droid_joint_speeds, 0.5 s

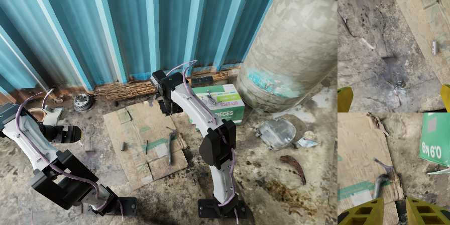R joints 35 120 122 -84 14 21, 370 -16 188, 24 -13 -96, 20 -96 18, 24. L joints 52 87 84 -81 23 49, 220 408 212, 37 -16 -91, 0 -98 17, 94. Camera -92 15 855, 57 -1 -82, 2 -100 3

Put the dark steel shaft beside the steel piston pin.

[-0.26, 0.08, 0.23, -0.14, 0.02, -0.43, 0.67, 0.00, 0.00, 0.00, 0.00, 0.00, 0.00, 0.00]
